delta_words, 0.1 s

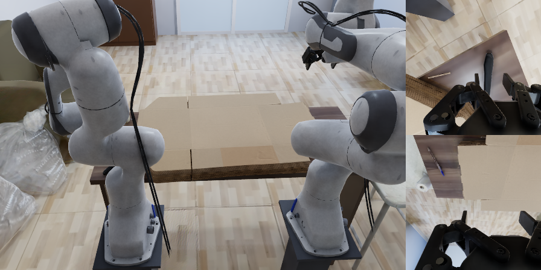R 416 493 1062, 0 88 47, -100 3 -6, 88. L -379 826 955, 2 100 3, -90 0 44, 46. Camera 895, 0 60 80, 100 0 0

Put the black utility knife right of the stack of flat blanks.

L left 4 down 44 away 1 tipnear 2 tipleft 1 close 8
